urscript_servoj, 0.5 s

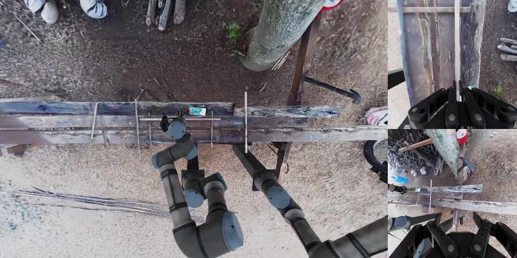R joints -138 -85 -87 -103 119 -53, 288 -575 400, 32 38 -87, 12 -93 -36, 88. L joints -63 -96 -128 -46 89 -63, 443 322 46, 1 -1 -100, 100 -1 1, 11. Camera 618 251 1147, -21 -1 -98, -1 -100 1
servoj([-2.4076, -1.4877, -1.5105, -1.7954, 2.0801, -0.9276]) # right
rq_move(0) # right
servoj([-1.1026, -1.6781, -2.2315, -0.8064, 1.5581, -1.1020]) # left
rq_move(224) # left

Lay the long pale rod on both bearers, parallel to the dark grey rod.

servoj([-1.1020, -1.7178, -2.2513, -0.7485, 1.5584, -1.1018]) # left
rq_move(255) # left
